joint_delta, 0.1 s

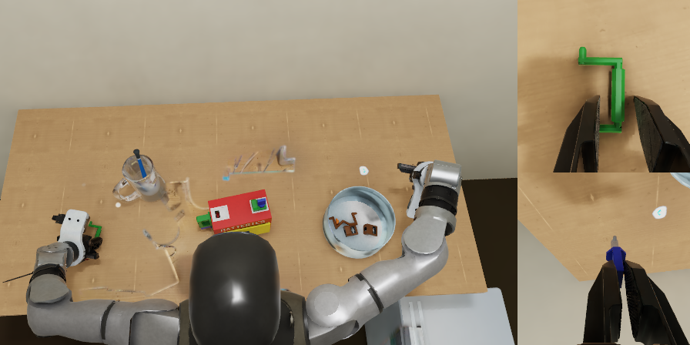R joints -86 -80 89 50 -83 -58 -17, 311 -396 152, 39 -10 -91, 25 97 1, 6. L joints -30 84 -68 31 -81 7 -31, 236 364 16, 47 -16 -87, -22 -97 6, 25. Camera -42 -15 1046, 39 -3 -92, -4 -100 1

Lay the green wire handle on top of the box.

R500500500500500500500494 L496497500502502503500475
